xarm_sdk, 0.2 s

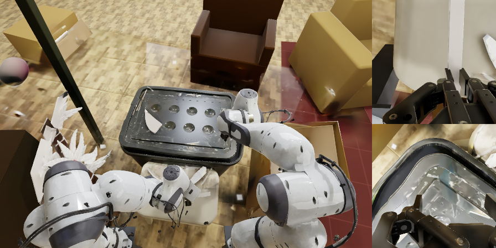R 481 -281 201, 0 3 -100, -50 87 3, 88. L 207 -59 69, 1 -22 -97, 100 8 -1, 15. Camera -95 -40 1177, 56 0 -83, -1 -100 -1
right.set_servo_cartesian([481.5, -280.8, 200.9, 178.2, 0.8, -150.0])
right.set_gripper_position(850)
left.set_servo_cartesian([206.8, -58.6, 68.7, -179.4, 12.9, 94.6])
left.set_gripper_position(149)

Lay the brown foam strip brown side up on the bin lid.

right.set_servo_cartesian([460.4, -264.3, 199.2, 170.8, 5.2, -150.4])
left.set_servo_cartesian([216.1, -53.9, 82.4, -176.4, 20.2, 100.4])
left.set_gripper_position(0)
